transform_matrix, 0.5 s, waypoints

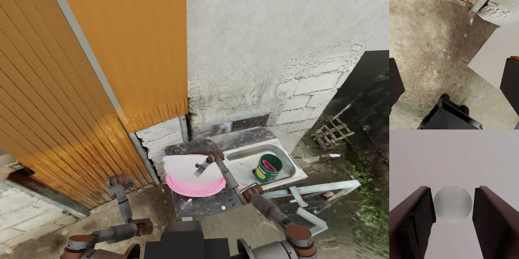R 613 -65 70, 22 30 -93, 78 -62 -1, 28. L 455 456 124, 27 2 -96, 62 -77 15, 72. Camera -87 -40 1275, 70 -1 -72, -3 -100 -3
right matrix: 0.581 0.783 0.223 0.613 0.724 -0.622 0.297 -0.065 0.371 -0.011 -0.928 0.070; gripper: 0.028
left matrix: 0.737 0.621 0.266 0.455 0.640 -0.768 0.021 0.456 0.217 0.154 -0.964 0.124; gripper: 0.072

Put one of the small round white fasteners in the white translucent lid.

right matrix: 0.582 0.783 0.220 0.623 0.724 -0.622 0.298 -0.055 0.370 -0.014 -0.929 0.046; gripper: 0.015
